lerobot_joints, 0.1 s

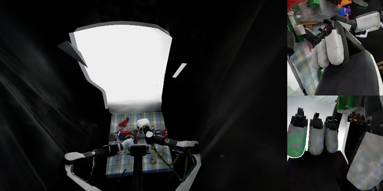R joints -17 -82 67 -85 -42 42, 494 14 82, -2 77 -64, -100 -2 0, 43, tips 52 112 66, 60 45 72, 27 85 -6, 44 78 -15, 57 75 -29. L joints 47 -67 67 44 -44 92, 446 84 35, 34 -17 -92, 1 -98 18, 14, tips 38 -92 70, 42 -55 75, 19 -77 4, 34 -75 -9, 48 -74 -22. Camera -47 -45 1183, 64 0 -77, -3 -100 -3
{"right_j1.pos": -17.5, "right_j2.pos": -82.2, "right_j3.pos": 67.2, "right_j4.pos": -85.3, "right_j5.pos": -41.6, "right_j6.pos": 42.0, "right_grip.pos": 45, "right_thumb_x.pos": 52.3, "right_thumb_y.pos": 111.8, "right_thumb_z.pos": 66.4, "right_index_x.pos": 60.4, "right_index_y.pos": 44.7, "right_index_z.pos": 72.4, "right_middle_x.pos": 27.3, "right_middle_y.pos": 84.9, "right_middle_z.pos": -6.0, "right_ring_x.pos": 44.1, "right_ring_y.pos": 78.3, "right_ring_z.pos": -15.1, "right_little_x.pos": 57.3, "right_little_y.pos": 75.4, "right_little_z.pos": -29.1, "left_j1.pos": 47.1, "left_j2.pos": -67.3, "left_j3.pos": 66.7, "left_j4.pos": 44.4, "left_j5.pos": -44.5, "left_j6.pos": 92.2, "left_grip.pos": 15, "left_thumb_x.pos": 38.3, "left_thumb_y.pos": -91.7, "left_thumb_z.pos": 69.9, "left_index_x.pos": 41.5, "left_index_y.pos": -54.8, "left_index_z.pos": 75.5, "left_middle_x.pos": 19.3, "left_middle_y.pos": -76.6, "left_middle_z.pos": 3.8, "left_ring_x.pos": 34.3, "left_ring_y.pos": -75.4, "left_ring_z.pos": -8.6, "left_little_x.pos": 48.1, "left_little_y.pos": -74.3, "left_little_z.pos": -22.3}

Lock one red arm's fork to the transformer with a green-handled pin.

{"right_j1.pos": -17.5, "right_j2.pos": -82.2, "right_j3.pos": 67.2, "right_j4.pos": -85.3, "right_j5.pos": -41.6, "right_j6.pos": 42.0, "right_grip.pos": 29, "right_thumb_x.pos": 52.4, "right_thumb_y.pos": 111.7, "right_thumb_z.pos": 66.3, "right_index_x.pos": 60.4, "right_index_y.pos": 44.7, "right_index_z.pos": 72.4, "right_middle_x.pos": 27.3, "right_middle_y.pos": 84.9, "right_middle_z.pos": -6.0, "right_ring_x.pos": 44.1, "right_ring_y.pos": 78.3, "right_ring_z.pos": -15.1, "right_little_x.pos": 57.2, "right_little_y.pos": 75.4, "right_little_z.pos": -29.1, "left_j1.pos": 46.7, "left_j2.pos": -67.7, "left_j3.pos": 67.9, "left_j4.pos": 45.3, "left_j5.pos": -44.6, "left_j6.pos": 91.3, "left_grip.pos": 0, "left_thumb_x.pos": 38.3, "left_thumb_y.pos": -91.9, "left_thumb_z.pos": 69.9, "left_index_x.pos": 41.5, "left_index_y.pos": -54.7, "left_index_z.pos": 75.5, "left_middle_x.pos": 19.3, "left_middle_y.pos": -76.6, "left_middle_z.pos": 3.7, "left_ring_x.pos": 34.3, "left_ring_y.pos": -75.4, "left_ring_z.pos": -8.7, "left_little_x.pos": 48.1, "left_little_y.pos": -74.3, "left_little_z.pos": -22.3}
